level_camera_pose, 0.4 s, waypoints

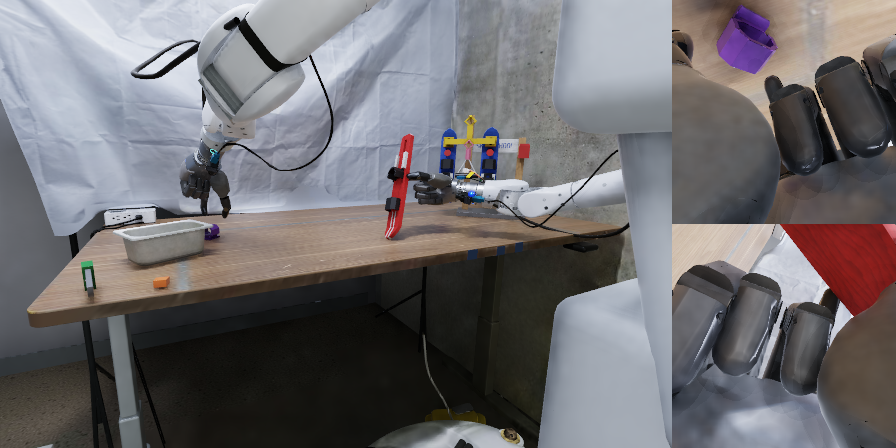R 184 77 975, -88 9 -46, 43 -25 -87, 50, tips -75 -136 221, -74 -198 222, -31 -144 124, -10 -148 122, 4 -150 111. L -316 156 902, 0 100 1, -88 0 47, 58, tips -59 128 229, -57 197 230, -23 143 133, -3 147 129, 11 154 117. Camera 228, 0 20 98, 100 0 0
R546519494412509454543475413050t500500500i500500500m500500500r500500500l500500500 L421539476500600501412500547058t500500500i500500500m500500500r500500500l500500500

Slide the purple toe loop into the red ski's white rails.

R546519494412509454543475413004 L416544480501600500408500539060
